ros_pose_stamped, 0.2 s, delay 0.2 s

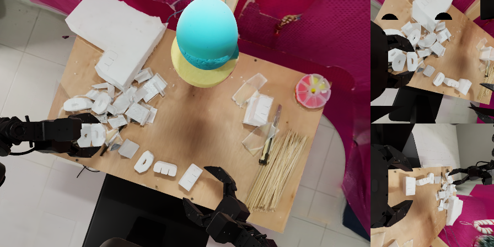R 180 -86 80, 19 68 -71, 96 -27 0, 99. L 213 233 63, 12 -31 -94, -93 -35 0, 67. Camera 309 -18 749, 3 2 -100, 32 -95 0
right_pose: {position: {x: 0.1801, y: -0.0863, z: 0.0800}, orientation: {x: -0.736, y: -0.559, z: -0.306, w: 0.231}}
right_gripper: {position: 0.0995}
left_pose: {position: {x: 0.2133, y: 0.2329, z: 0.0634}, orientation: {x: 0.811, y: -0.560, z: 0.140, w: 0.097}}
left_gripper: {position: 0.0667}

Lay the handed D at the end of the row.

right_pose: {position: {x: 0.1826, y: -0.0839, z: 0.0850}, orientation: {x: -0.739, y: -0.543, z: -0.303, w: 0.258}}
right_gripper: {position: 0.0590}
left_pose: {position: {x: 0.2142, y: 0.2256, z: 0.0703}, orientation: {x: 0.802, y: -0.565, z: 0.167, w: 0.106}}
left_gripper: {position: 0.0557}
